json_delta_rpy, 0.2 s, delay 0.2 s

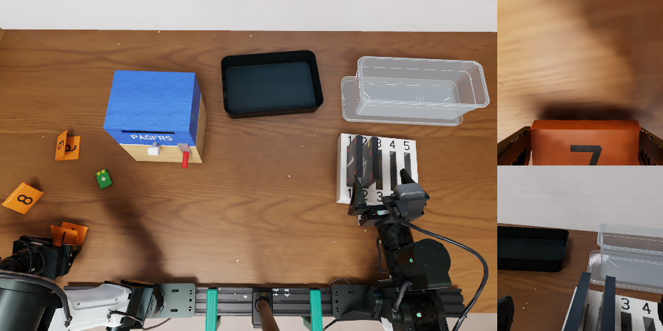R 243 -227 180, 99 10 -8, 10 -99 6, 91. L 118 472 21, 41 -12 -91, 21 98 -3, 65. Camera 62 33 786, 32 0 -95, 1 -100 0

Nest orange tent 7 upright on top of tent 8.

{"left": {"position": {"x": 4.6, "y": 2.3, "z": 7.1}, "rotation": {"roll": 5.6, "pitch": 2.5, "yaw": -4.1}, "grip": 0.67}}
